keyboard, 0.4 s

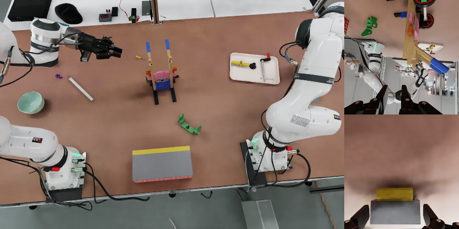R 831 1027 626, -12 69 -71, 99 1 -17, 88. L -259 720 654, 93 34 -11, 8 10 99, 25. Camera 1050, -1 91 42, 100 1 0

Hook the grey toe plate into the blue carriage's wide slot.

-
